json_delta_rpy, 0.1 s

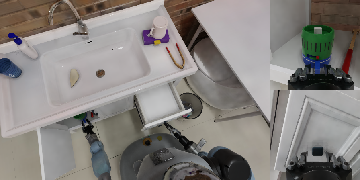R 214 -141 348, 91 40 -15, 0 -36 -93, 50. L 485 433 21, 87 25 -43, 28 -96 1, 36. Camera 201 73 1339, 28 -10 -95, -34 -94 0

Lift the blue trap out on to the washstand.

{"left": {"position": {"x": -0.6, "y": -0.5, "z": -0.1}, "grip": 0.00}}
